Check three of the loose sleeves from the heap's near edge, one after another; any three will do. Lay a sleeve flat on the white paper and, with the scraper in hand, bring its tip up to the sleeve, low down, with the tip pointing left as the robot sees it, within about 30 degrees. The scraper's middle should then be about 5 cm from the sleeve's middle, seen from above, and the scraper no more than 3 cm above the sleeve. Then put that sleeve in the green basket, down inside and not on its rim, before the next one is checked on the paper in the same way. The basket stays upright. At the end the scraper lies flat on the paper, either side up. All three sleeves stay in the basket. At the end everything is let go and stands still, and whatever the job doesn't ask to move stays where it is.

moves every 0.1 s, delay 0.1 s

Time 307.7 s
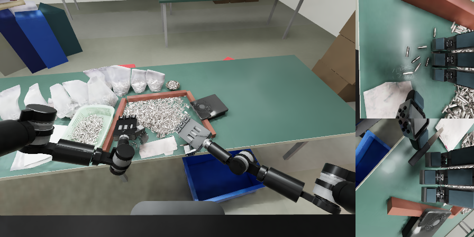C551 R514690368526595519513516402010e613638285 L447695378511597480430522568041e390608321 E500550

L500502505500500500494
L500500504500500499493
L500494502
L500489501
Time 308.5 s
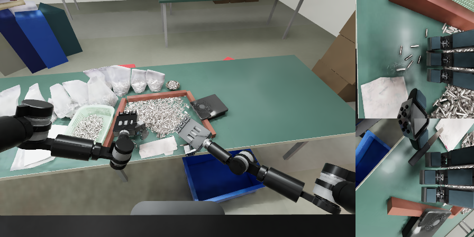C551 R514690368526595519513516402010e613638285 L448690381512597480430523568030e389605323 E500550

L508495501
L502499500
hold
hold
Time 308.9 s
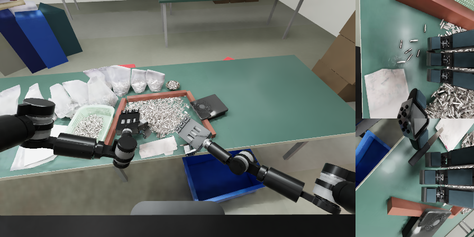C551 R514690368526595519513516402010e613638285 L452688381513597480431523568030e391605324 E500550

L505500496500501500500
L511501492500502500500
L522502484500506500500
L532502476500508501500
L542503469501510501500
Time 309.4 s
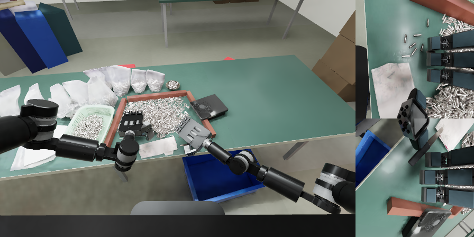C551 R514690368526595519513516402010e613638285 L460688375510597479435523573030e396606323 E500550

L549503465501512500500
L544503468500511500500
L537502472500509500500
L524506482500506500500
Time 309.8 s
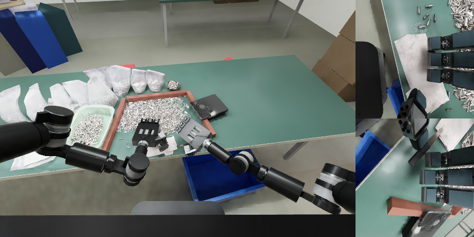C551 R514690368526595519513516402010e613638285 L478689361507597478447522582030e404609319 E500550

L512511491
L505513496
L502512498
L499500488500501499520
